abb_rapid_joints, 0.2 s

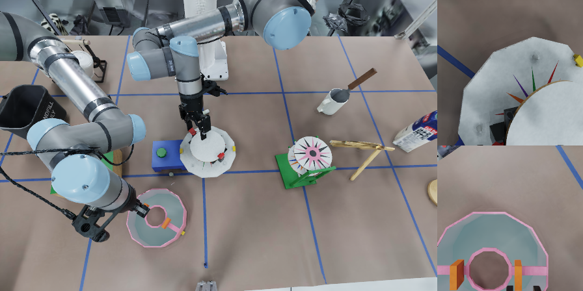R joints 56 -32 57 -85 125 76, 740 -213 162, 0 0 -100, -55 -84 0, 24. L joints -23 -176 -42 80 80 -25, 485 -29 126, 43 6 -90, 67 64 37, 76. Camera 852 -1 823, -41 6 -91, 6 100 4
T_ROB_R: MoveAbsJ [56.4,-32.4,56.6,-85.5,125.3,76.1], vmax, fine, tool0;
T_ROB_R: g_MoveTo 23.8;
T_ROB_L: MoveAbsJ [-23.0,-175.6,-41.9,80.5,79.9,-25.1], vmax, fine, tool0;
T_ROB_L: g_MoveTo 76.2;

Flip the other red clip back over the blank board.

T_ROB_R: g_MoveTo 24.3;
T_ROB_L: MoveAbsJ [-24.2,-174.8,-43.7,81.5,80.6,-24.4], vmax, fine, tool0;
T_ROB_L: g_MoveTo 76.4;
